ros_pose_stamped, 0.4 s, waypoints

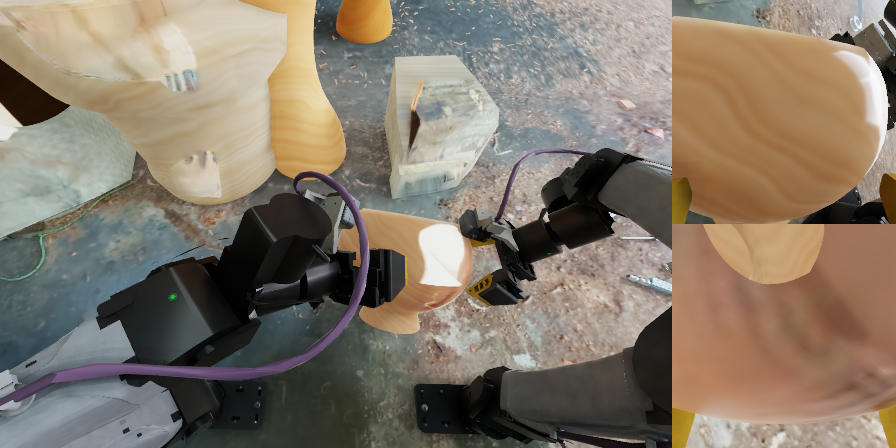R 222 -228 104, -11 62 -78, 96 -15 -25, 93. L 195 -35 197, 39 -70 -60, -33 -71 62, 93. Camera 58 4 571, 47 1 -88, 2 -100 -1
right_pose: {position: {x: 0.2224, y: -0.2278, z: 0.1037}, orientation: {x: -0.741, y: -0.581, z: -0.159, w: 0.295}}
right_gripper: {position: 0.0930}
left_pose: {position: {x: 0.1947, y: -0.0351, z: 0.1973}, orientation: {x: 0.891, y: -0.081, z: 0.252, w: 0.370}}
left_gripper: {position: 0.0930}

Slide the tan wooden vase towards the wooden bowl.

right_pose: {position: {x: 0.2262, y: -0.2198, z: 0.1015}, orientation: {x: -0.738, y: -0.565, z: -0.224, w: 0.292}}
left_pose: {position: {x: 0.2011, y: -0.0432, z: 0.1938}, orientation: {x: 0.882, y: -0.137, z: 0.231, w: 0.386}}
